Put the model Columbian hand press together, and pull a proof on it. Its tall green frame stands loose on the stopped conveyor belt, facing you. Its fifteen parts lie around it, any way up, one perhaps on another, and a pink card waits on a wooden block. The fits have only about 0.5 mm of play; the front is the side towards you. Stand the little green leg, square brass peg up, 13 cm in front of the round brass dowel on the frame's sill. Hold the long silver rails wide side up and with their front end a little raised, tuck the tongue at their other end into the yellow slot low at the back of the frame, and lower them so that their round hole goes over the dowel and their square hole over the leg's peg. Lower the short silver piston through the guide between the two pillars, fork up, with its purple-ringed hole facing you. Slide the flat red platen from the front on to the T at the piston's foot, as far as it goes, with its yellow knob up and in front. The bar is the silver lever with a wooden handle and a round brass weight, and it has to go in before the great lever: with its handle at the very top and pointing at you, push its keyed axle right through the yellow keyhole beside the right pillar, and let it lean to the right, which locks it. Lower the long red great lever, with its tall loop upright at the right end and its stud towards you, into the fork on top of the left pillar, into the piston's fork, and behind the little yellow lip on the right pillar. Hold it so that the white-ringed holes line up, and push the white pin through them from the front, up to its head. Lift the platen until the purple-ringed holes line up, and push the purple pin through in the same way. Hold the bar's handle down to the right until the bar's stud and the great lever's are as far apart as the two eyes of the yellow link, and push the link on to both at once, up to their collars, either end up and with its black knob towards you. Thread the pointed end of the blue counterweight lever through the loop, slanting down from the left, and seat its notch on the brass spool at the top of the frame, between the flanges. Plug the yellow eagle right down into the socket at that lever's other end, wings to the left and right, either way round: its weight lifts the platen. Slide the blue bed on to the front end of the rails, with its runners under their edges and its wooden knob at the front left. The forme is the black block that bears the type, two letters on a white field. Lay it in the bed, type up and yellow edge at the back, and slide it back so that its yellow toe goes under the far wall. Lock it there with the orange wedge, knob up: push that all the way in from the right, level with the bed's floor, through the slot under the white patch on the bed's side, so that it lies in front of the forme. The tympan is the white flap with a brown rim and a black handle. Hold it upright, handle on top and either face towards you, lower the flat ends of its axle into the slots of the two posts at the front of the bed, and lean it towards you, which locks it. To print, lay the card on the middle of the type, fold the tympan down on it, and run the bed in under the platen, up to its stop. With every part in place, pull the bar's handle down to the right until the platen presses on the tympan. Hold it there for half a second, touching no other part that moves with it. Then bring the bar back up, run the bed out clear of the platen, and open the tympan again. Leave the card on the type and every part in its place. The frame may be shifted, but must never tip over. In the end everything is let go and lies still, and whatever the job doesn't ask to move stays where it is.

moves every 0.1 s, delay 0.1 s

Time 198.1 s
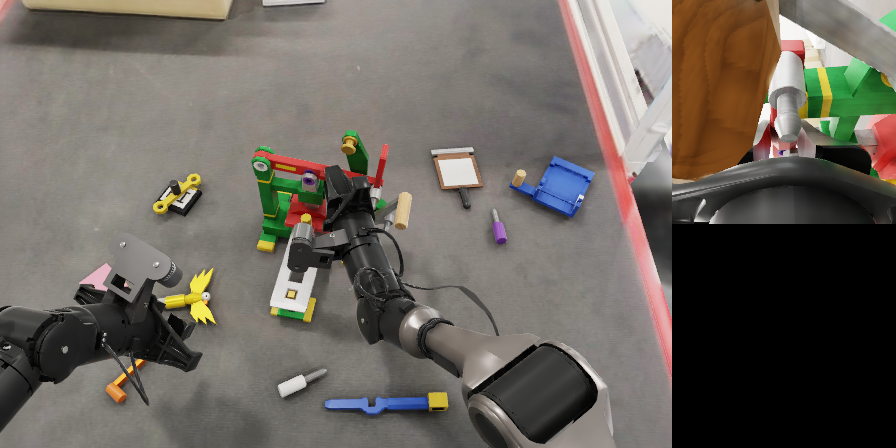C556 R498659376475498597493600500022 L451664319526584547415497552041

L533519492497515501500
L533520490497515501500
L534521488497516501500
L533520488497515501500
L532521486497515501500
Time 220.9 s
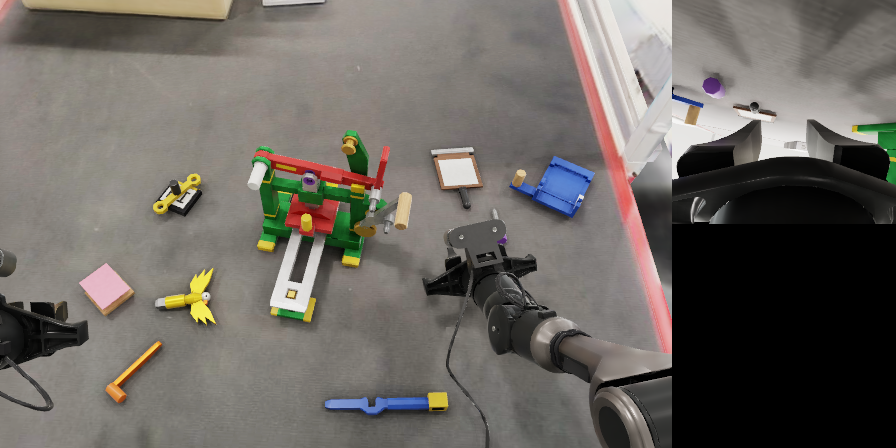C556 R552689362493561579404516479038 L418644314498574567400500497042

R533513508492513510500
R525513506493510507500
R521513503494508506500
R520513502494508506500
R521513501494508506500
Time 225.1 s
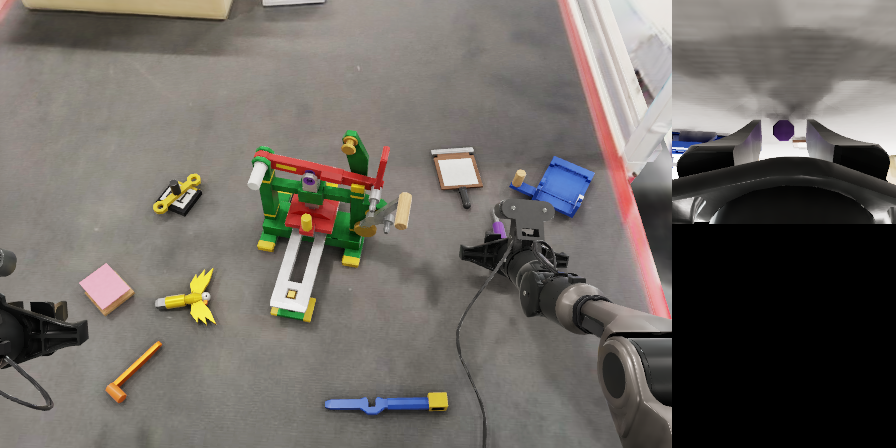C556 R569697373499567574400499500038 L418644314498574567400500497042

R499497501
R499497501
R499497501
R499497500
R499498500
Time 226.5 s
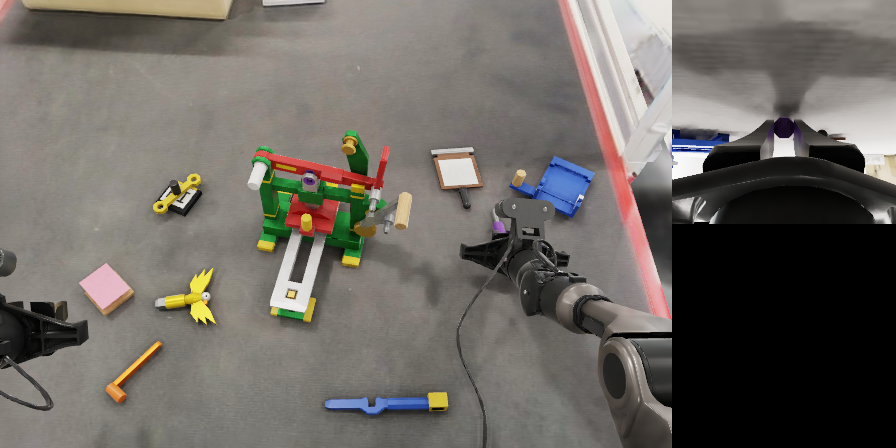C556 R570697373500567574400499500016 L418644314498574567400500497042

R500500500500500500485
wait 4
R501492501500500501490 L498500510503499502500
R501485502500501501490 L497500521505499504500
R496477500501501502490 L496498535510499506500
R491473499502500502490 L497497543513500507500
R488473498502499502490 L499496545515501507500
R480474493503499505490 L506498545515504505500
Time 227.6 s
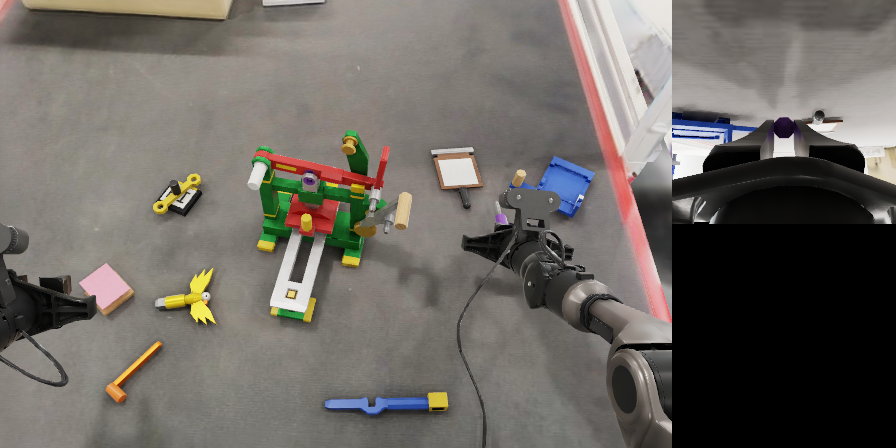C556 R568690373499566575400497501016 L416645324492568573400493495042

R475474488504500507490 L513499544515506504500
R473475486505501509490 L516499541515508504500
R472478482504502510490 L523500537514510502496
R472477481505502511490 L530501534513512501500
R473477482505502511490 L533500530513513499500
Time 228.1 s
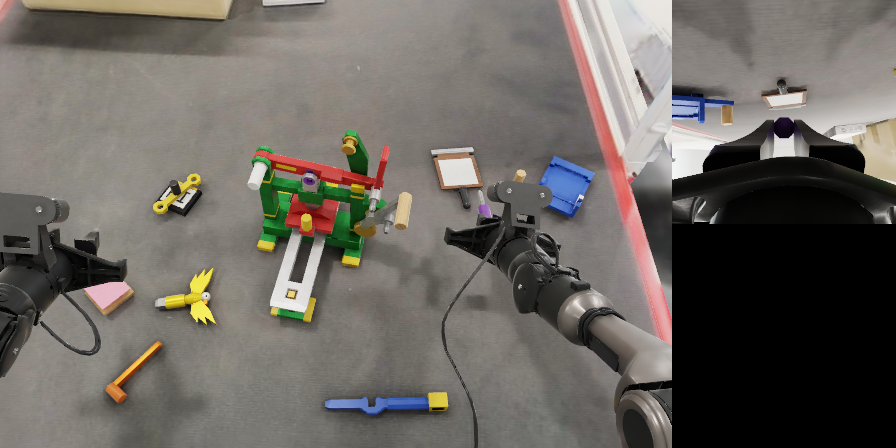C556 R558678368492561579401488500016 L421648342495555583401488502039

R474477480505502511490 L537502524512515497500
R475478479504501512490 L541503520510516496500
R476480478504501512490 L542503516509516496500
R477481476503501512490 L542503512508516494500
R477482474503501512490 L542503508507516493500
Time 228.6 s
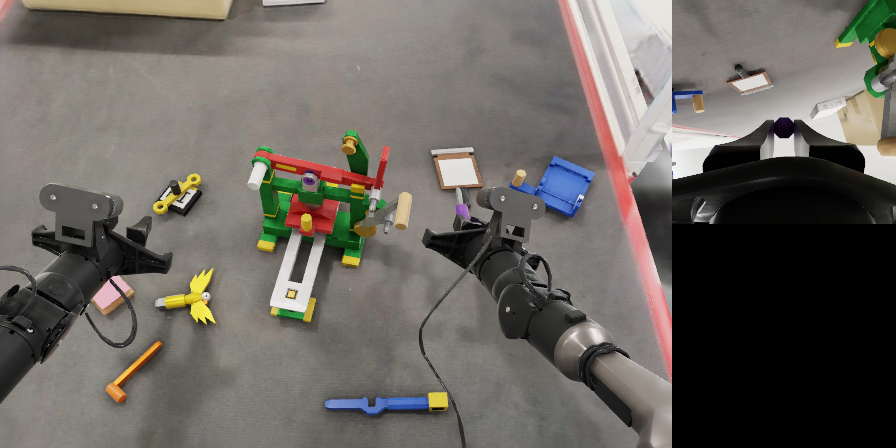C556 R546666360484554583404473499016 L434654352512547587402490519038

R479484475502501512490 L542503505506516493500
R480486473502501513490 L542497506507516493500
R481487471501501513490 L541492508508516493500
R482489471501501513490 L540487509509516493500
R478489475501501514490 L542482513511517492500
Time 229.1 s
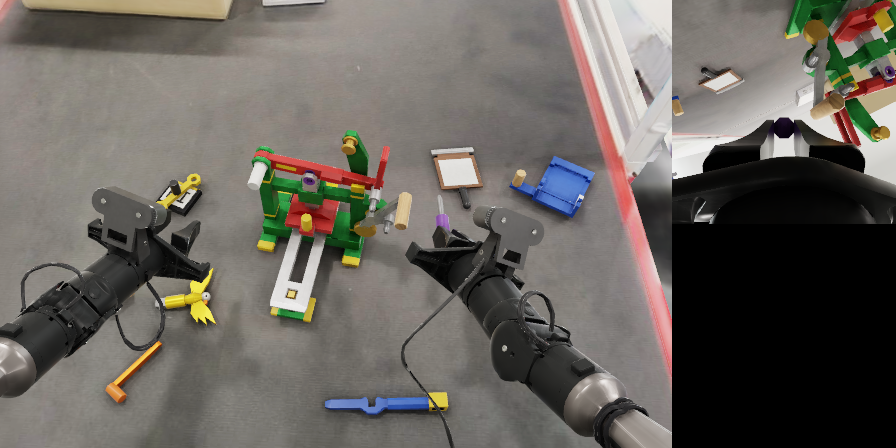C556 R535655346474545585411454497016 L450661356535542584409494541038

R474489479501501516490 L545480515512519492500
R480495488500501512490 L535479511511515493500
R476499501499502510490 L533481508510514493500
R470502511499502510490 L533483507509514493500
R468502516500502509490 L533484506509514493500
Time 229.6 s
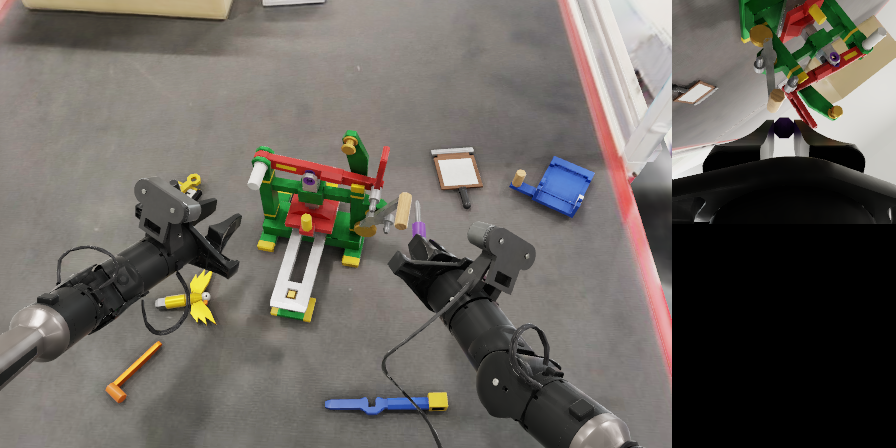C556 R526649341467538586421439497016 L463663362553535578418495558038

R464506519500503508490 L532487504508515493500
R461508520499503508490 L532490502507515492500
R460509521499504508490 L532491501507516492500
R458512519499504508490 L530495498506516492500
R457514516499504508490 L528498496505515492500
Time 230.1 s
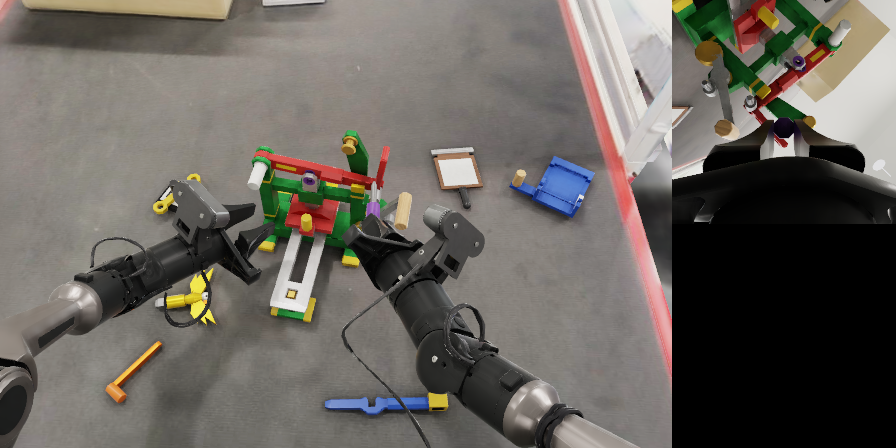C556 R509648348465531588433426500016 L476673364571531563434497575038

R458515513499504507490 L525498495504514491500
R461518509498504506490 L517487496504509492500
R466518506498503505490 L510475498505504493500
R473518505499503503490 L505467500506501494500
R477516504499502502490 L504465501506500494500
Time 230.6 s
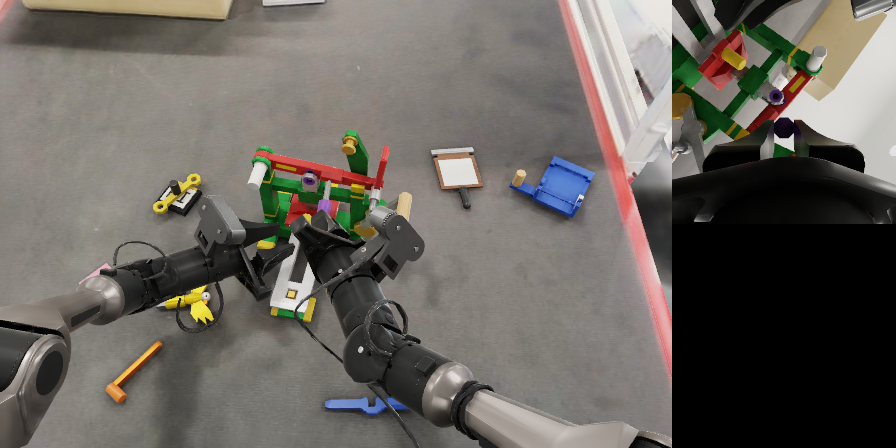C556 R494653351467530590442418506016 L481681362580530553445500583038

R481513504500502501490 L503466501505499494500
R484510503 L503466501505499494500
R487508505501500499490 L502470501505499494500
R489508507501500499490 L502479501504499496500
R490507508 L501489501
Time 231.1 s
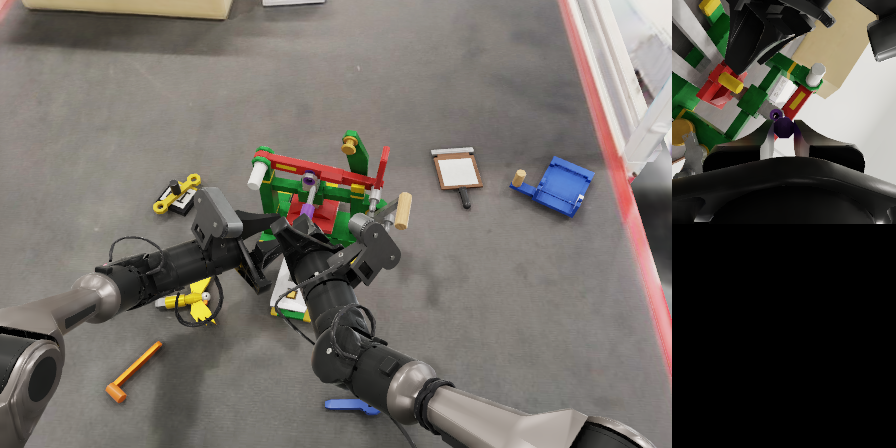C556 R490655352470530591446416510016 L482674362581525554445500583038

R490507508501500499490 L500497500
R490507508
R491506507501499499490
R493505505 L500502500
R494504503501498497490
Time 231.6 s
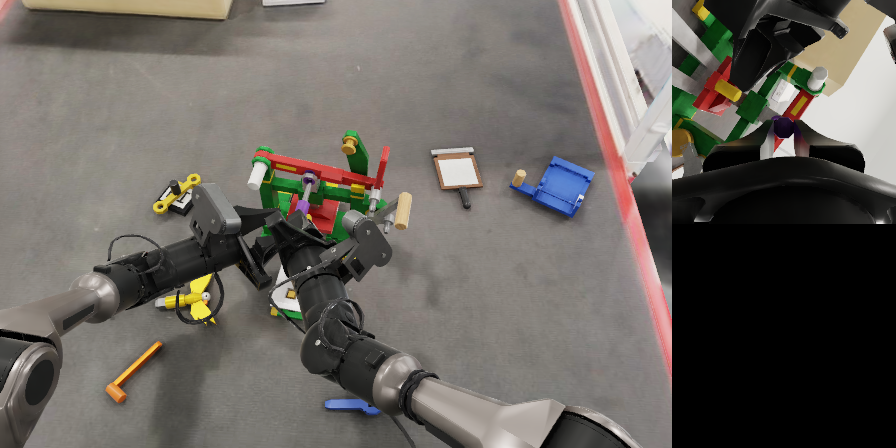C556 R488657354471530591449415512016 L482672362581523554444500583038

R495503502502498497490 L499502500
R495503502502497497490 L499502500
R495504502502497496490
R495503501502498497490
R497501501
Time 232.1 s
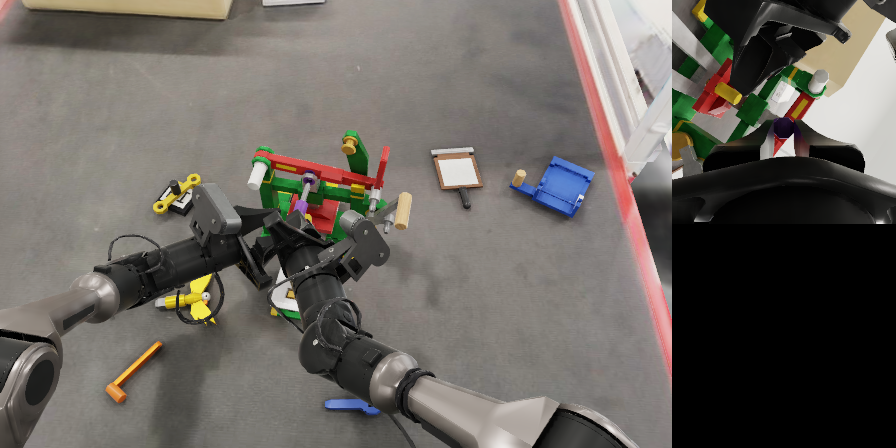C556 R487658355471530591448415511016 L482672362581523554444500583038

R498499500
hold
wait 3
L500504500
L500507500498501501500
L500509501
